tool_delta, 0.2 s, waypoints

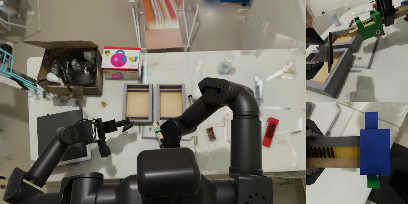R 62 1211 198, 1 100 0, -89 0 -45, 50. L -155 1155 299, 68 63 37, -69 72 5, 32. Camera 1308, -1 94 33, 100 1 0

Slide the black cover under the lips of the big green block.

R495523516500501481458 L505496507504502518468
